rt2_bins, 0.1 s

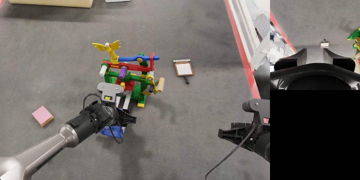R 278 -314 231, 61 -1 -79, 4 100 1, 33. L 377 48 111, 48 -11 -87, 20 98 -2, 60. Camera 22 -23 795, 56 0 -83, 1 -100 0

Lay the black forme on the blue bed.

0 128 128 128 128 128 128 155 128 128 128 128 128 128 200
